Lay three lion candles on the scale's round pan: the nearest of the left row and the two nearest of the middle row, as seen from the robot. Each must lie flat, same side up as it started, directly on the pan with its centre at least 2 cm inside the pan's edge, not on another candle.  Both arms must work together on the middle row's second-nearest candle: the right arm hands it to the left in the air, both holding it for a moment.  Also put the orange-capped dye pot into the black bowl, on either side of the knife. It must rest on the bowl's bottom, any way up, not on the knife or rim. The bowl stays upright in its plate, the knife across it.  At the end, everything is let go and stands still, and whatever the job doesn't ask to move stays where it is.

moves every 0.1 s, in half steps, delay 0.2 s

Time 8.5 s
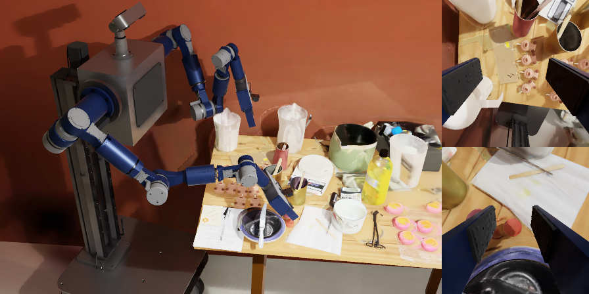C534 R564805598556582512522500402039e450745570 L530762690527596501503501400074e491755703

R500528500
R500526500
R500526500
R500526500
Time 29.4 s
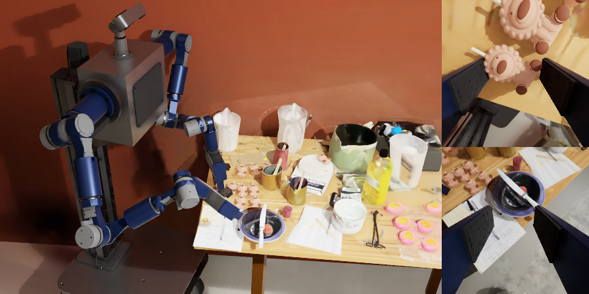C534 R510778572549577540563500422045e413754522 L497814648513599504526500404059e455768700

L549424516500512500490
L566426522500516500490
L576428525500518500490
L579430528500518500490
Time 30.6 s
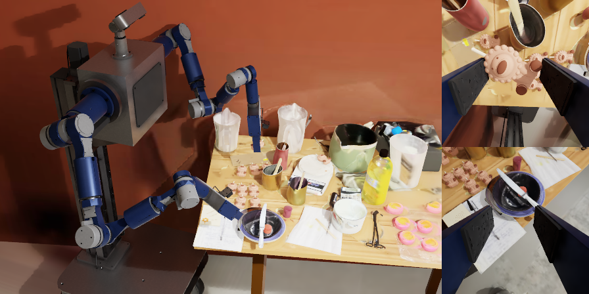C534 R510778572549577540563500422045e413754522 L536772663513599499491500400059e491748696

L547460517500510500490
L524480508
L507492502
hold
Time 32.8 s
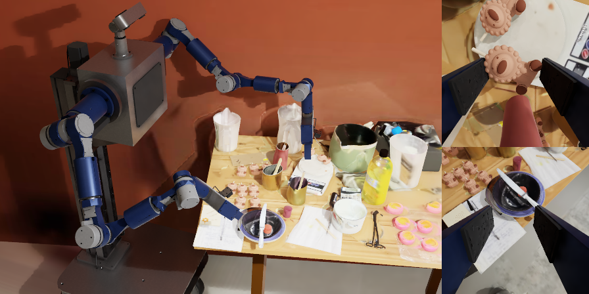C534 R510778572549577540563500422045e413754522 L588797682512599498482500402059e512727705

hold
hold
L500512500500502500490
L498524501
L500516500
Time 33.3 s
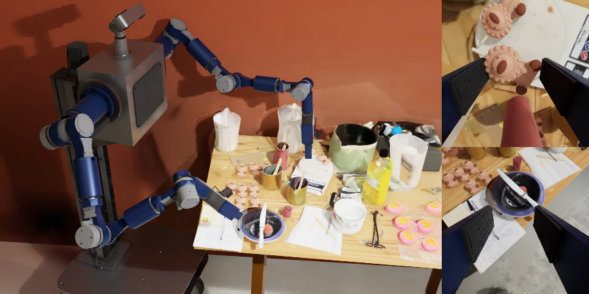C534 R510778572549577540563500422045e413754522 L589797682513599498482500402059e512727705

L500518500
L500524500
L501518502
L500518500
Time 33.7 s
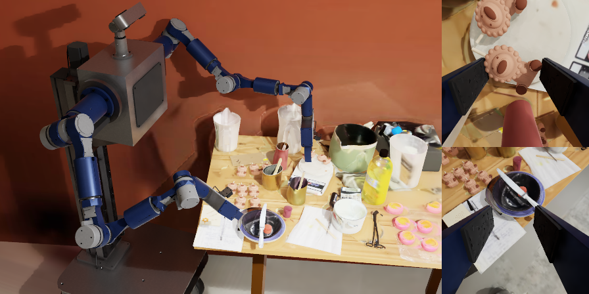C534 R510778572549577540563500422045e413754522 L589801682513599498481500402059e512728706

L500524500
L500516500500502500514
L500504500500502500506
hold
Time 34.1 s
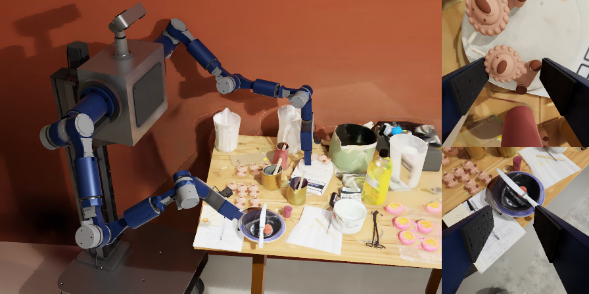C534 R510778572549577540563500422045e413754522 L589806682513599498481500402062e512729706

hold
hold
hold
hold
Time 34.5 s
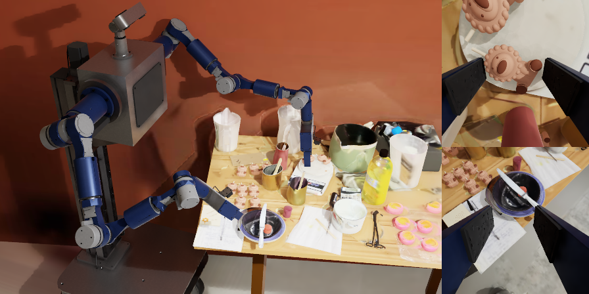C534 R510778572549577540563500422045e413754522 L589806682513599498481500402065e512729707

L500484500
L500466500
L500448500
L500438500
L496418500
L491402499e505482496
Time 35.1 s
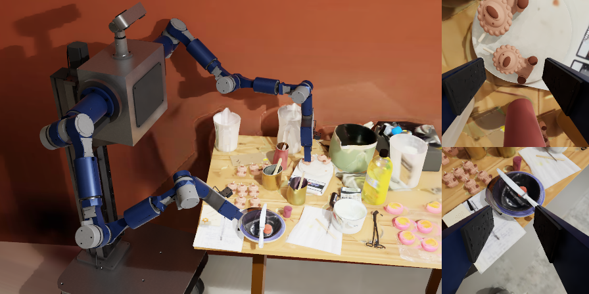C534 R510778572549577540563500422045e413754522 L588798683513599498481500402065e512728706

L474408495496510491500e480528486
L462422495494520483500
L444442493493524481500
L438448493492524479500
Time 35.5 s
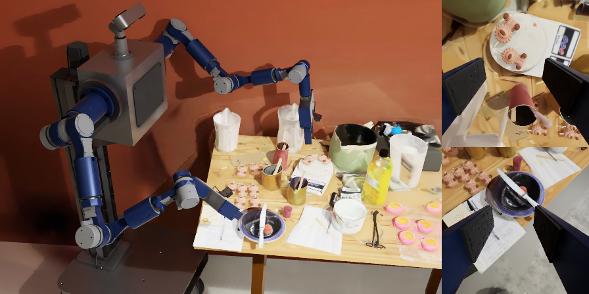C534 R510778572549577540563500422045e413754522 L586778682518598495475500403065e509729703

L433454493490526480500
L438454493490526480500
L451464495494518483500
L462474495496514489500
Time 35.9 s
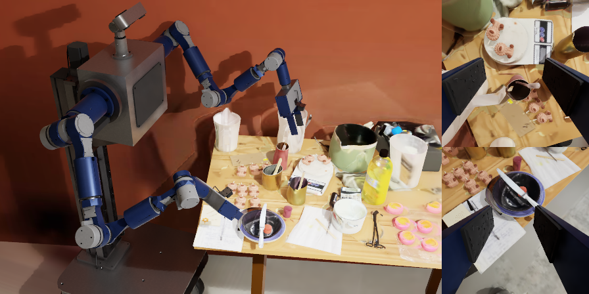C534 R510778572549577540563500422045e413754522 L573766681531594484457499410065e499741698

L480488497498508494500
L496498500
hold
hold
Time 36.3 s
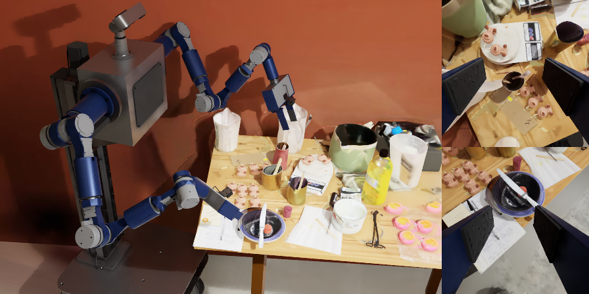C534 R510778572549577540563500422045e413754522 L566762680536591479449500414065e494746697

hold
R502504510500498500500e504502505
R506518534504490500500e511510517
R513536568508478499500e520520535
R516552599510470498500e529528553
R511562626512464498500e536530568
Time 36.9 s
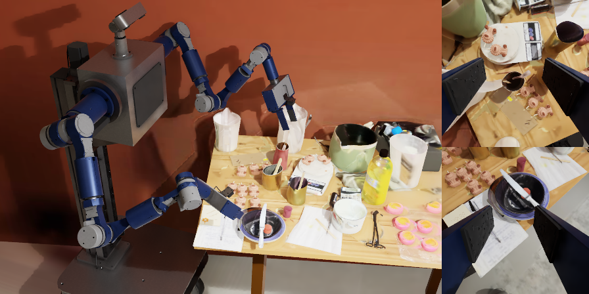C534 R511781577547576544567501426045e415756525 L566762680536591479449500414065e494746697

R504566648512458498500e537528576
R496564660511456496500e539524581
R487560661511458494500e533520582
R480552653510462492500e527516578
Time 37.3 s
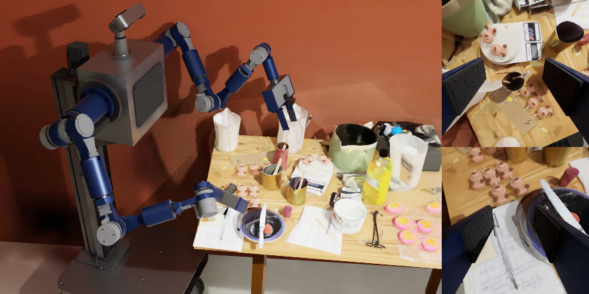C534 R512794604533571562586505449045e421761538 L566762680536591479449500414065e494746697

R475540633508466493500e521512567
R476528601506474493500e517506551
R484516561503486497500e507504531
R494506524e502502512
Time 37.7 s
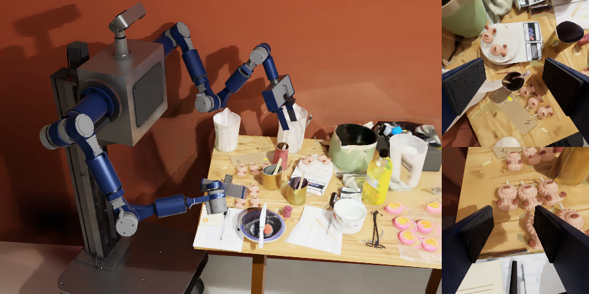C534 R508804634518566573597502474045e427764553 L566762680536591479449500414065e494746697

R500500504
hold
hold
hold
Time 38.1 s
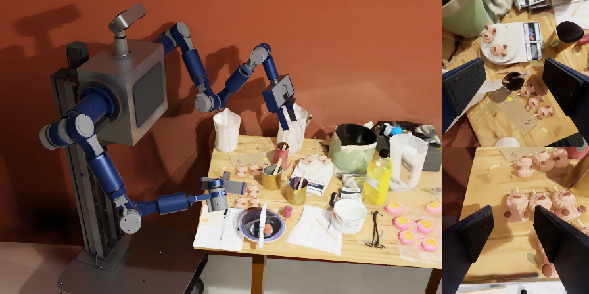C534 R506806639516565574598501478045e428765556 L566762680536591479449500414065e494746697

R501518502
R503536501
R505534507
R506524515
R505514519
R504506522
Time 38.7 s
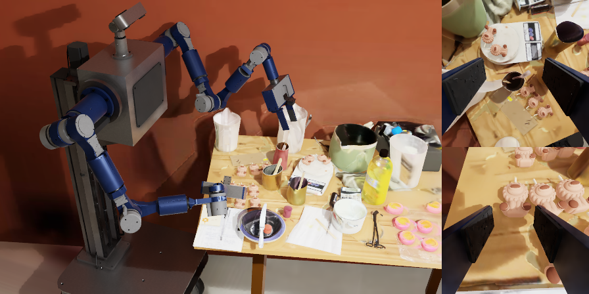C534 R507811640516565574598501478045e428765558 L566762680536591479449500414065e494746697

R504502522
R504502522
R503502514500502500483
R501500504500502500483
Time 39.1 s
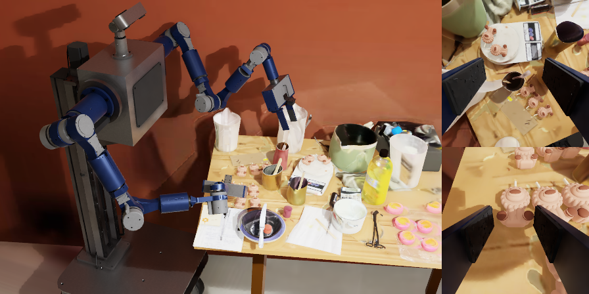C534 R508813644516565574598501478045e429765561 L566762680536591479449500414065e494746697

R500500500500500500492
R500500500500500500493
R500500500500500500493
hold
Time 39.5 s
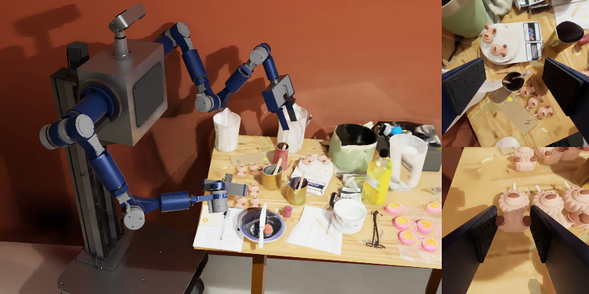C534 R509813645517565574597501477035e429765562 L566762680536591479449500414065e494746697

R499478498
R499456498
R503442507
R504434518501498497490
R506426534499496498490
R509420548500494500504
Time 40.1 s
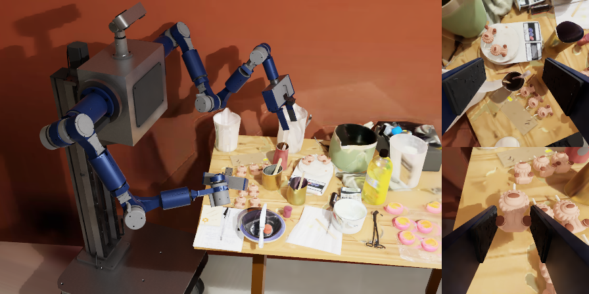C534 R509804646517565574597501477035e431763561 L566762680536591479449500414065e494746697

R508432544502494499500
R506448534
R503474518
R501494504
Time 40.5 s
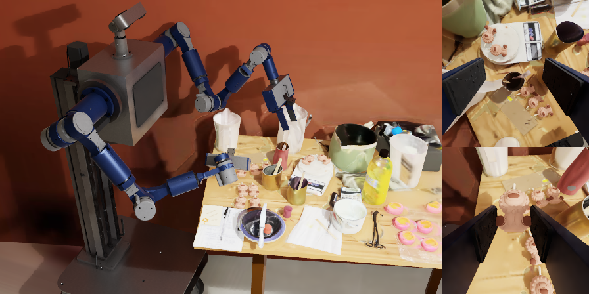C534 R511789655515564575598501480035e438759565 L566762680536591479449500414065e494746697

hold
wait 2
L491504493500506500500e499504503
L469512475501526502500e495518510
L438524455503550501500e489532521
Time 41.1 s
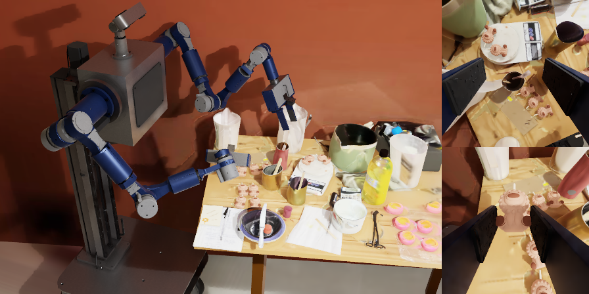C534 R511787656514564575598501481035e439758566 L566762680536591478448500414065e494746697

L404534442503570501500e481548530
L371546441503584501500e474556538
L350550452503592501500e468558540
L340550466505594502500e468554540
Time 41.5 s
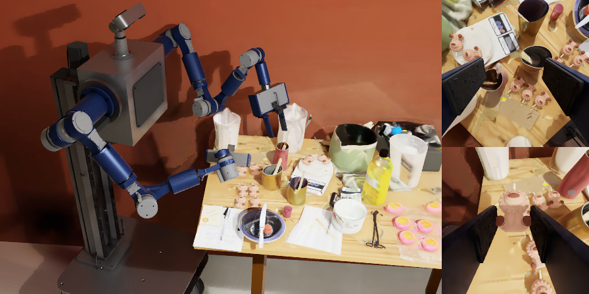C534 R511787656514564575598501481035e439758566 L550767670524591467418501443065e491753702

L349544484503586503500e469546537
L375536498501568504500e473536529
L422522503501542502500e481522518
L469508503500516500500e494508507
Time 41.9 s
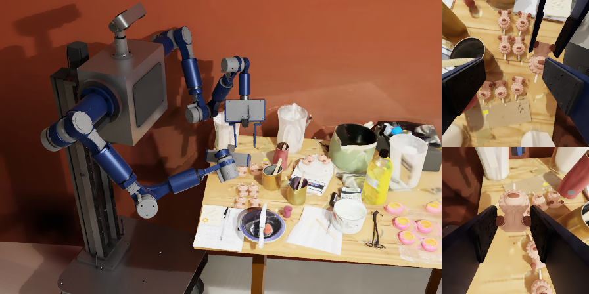C534 R511787656514564575598501481035e439758566 L519776664499592461400501504065e485763709

L494502500
hold
hold
hold
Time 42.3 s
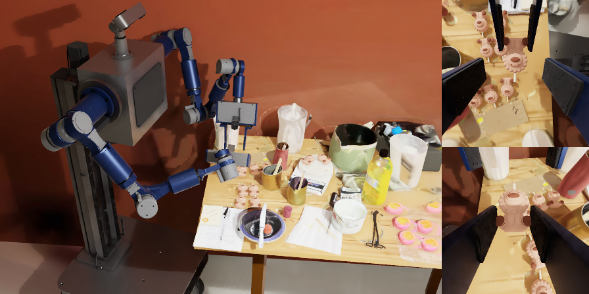C534 R511787656514564575598501481035e439758566 L512778664494592462401500517065e483766711

L499510498500502500489
L498520494500504500489
L497524493502504499495
L497524493
L497524493
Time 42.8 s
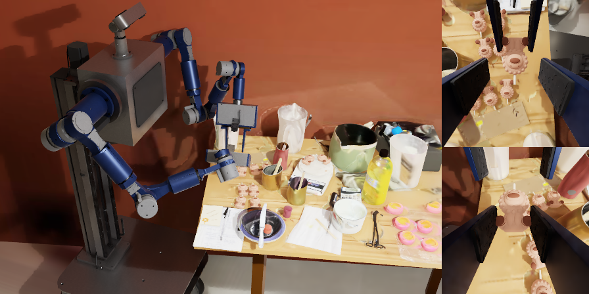C534 R511787656514564575598501481035e439758566 L512780664493592462402500519056e482767713

L497524493
L497522493
L499522492
L498512494501500502473
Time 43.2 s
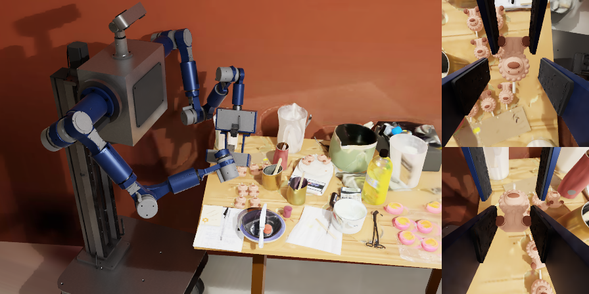C534 R511787656514564575598501481035e439758566 L512785662493592462402500519055e480769715

L499504498501500502473
L500500500500500500489
L500500500500500500493
L500500500500500500493
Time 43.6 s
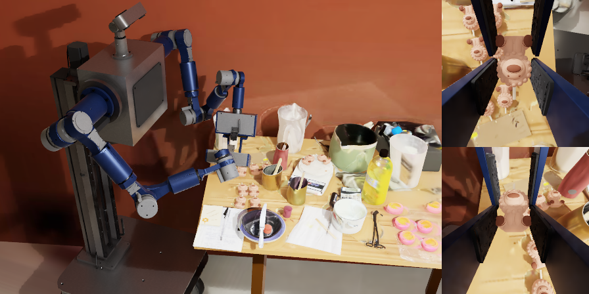C534 R510787656514565575598501481035e439758566 L511788661492592463402500519036e479770715

L500500500500500500493
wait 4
R500500500500498500490
hold
R500500500499500498518
R500500500499500498518
R500500500500500500508
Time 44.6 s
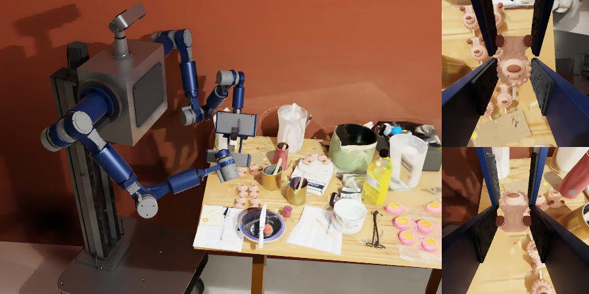C534 R510787656514564575598501481040e439758566 L511788661492592463402500519036e479770715

hold
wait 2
R497482480 L506482511
R493464458 L513464523500498500490
R493460452 L530458519499484498490
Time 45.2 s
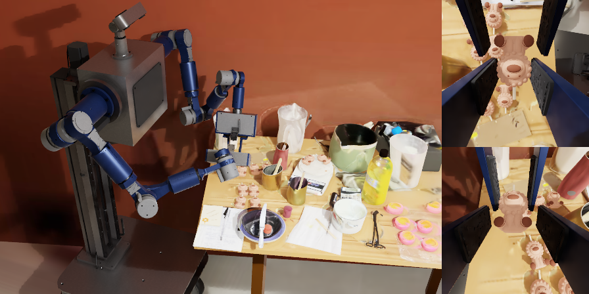C534 R510787656514565575598500481052e439757565 L511787662492593463402499519036e480769715

R491462454 L543460512499470498504
R493466458 L549464505500466500500
R493468460 L551466504498466501490e529478491
R494468462 L553466504500464500490e528478494
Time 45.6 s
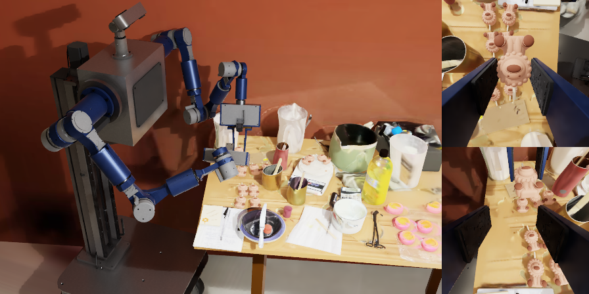C534 R509779646514565575598500481052e439756558 L518780665498593462400500505035e484766712

R494468462 L555468503500464500504
R492468462 L555466503499466498500
R492470462 L553466504499466498490
R494470462 L552466502500464500490
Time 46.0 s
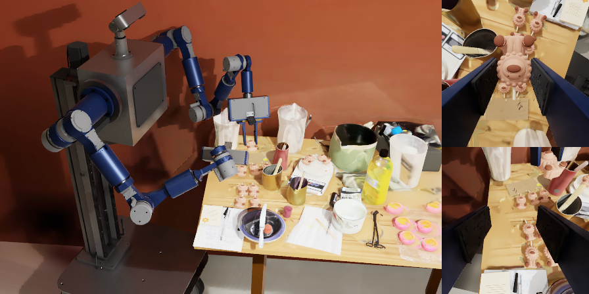C534 R507772638514565575598500481052e439754553 L529773666508593463402499479035e489761710

R493468460 L552466502500464500504
R494468462 L553466504500466500500
R494468462 L553466504500466500490
R492468462 L555466503499464498490
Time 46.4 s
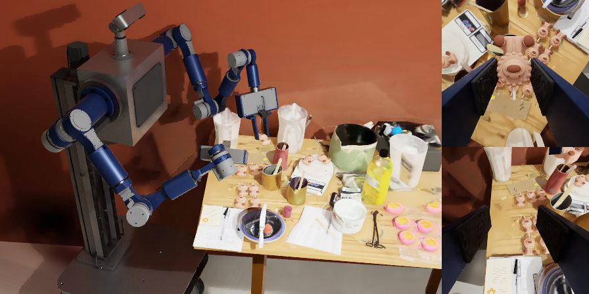C534 R506765630514565575598500481052e439752548 L540766667517593466411500454035e493755706

R492468462 L553466504499464498504
R494470462 L551468504500466500500
R495470463 L550468503500468500490
R496476472 L539474502499474498490
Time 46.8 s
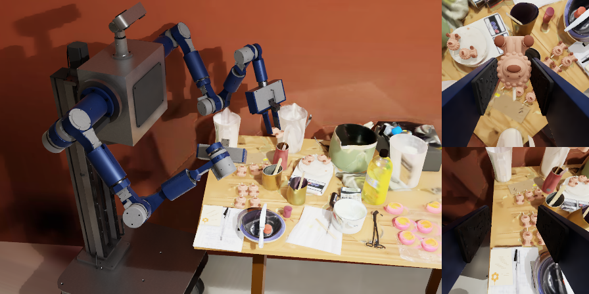C534 R504758622514565575598500481052e439749543 L551759667526593472427500432035e498748703

R496482478 L530480501499480498504
R498492488 L515490501500490500500
L504496500500498500490
hold
